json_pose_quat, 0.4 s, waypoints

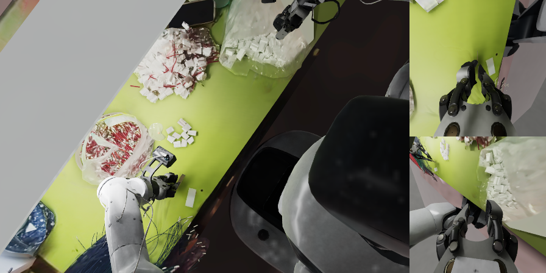R 318 -341 151, 15 63 -76, 28 -77 -58, 35. L 337 205 33, -40 -36 -84, -89 -3 45, 1. Camera 296 98 1210, 4 -6 -100, -84 -54 0
{"right": {"position": [0.318, -0.341, 0.151], "rotation": [0.323, -0.933, -0.109, -0.116], "gripper": 0.035}, "left": {"position": [0.337, 0.205, 0.033], "rotation": [0.281, 0.718, -0.635, -0.033], "gripper": 0.001}}

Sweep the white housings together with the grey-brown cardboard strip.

{"right": {"position": [0.317, -0.341, 0.150], "rotation": [0.324, -0.933, -0.108, -0.117], "gripper": 0.036}, "left": {"position": [0.338, 0.208, 0.025], "rotation": [0.279, 0.719, -0.635, -0.035], "gripper": 0.000}}
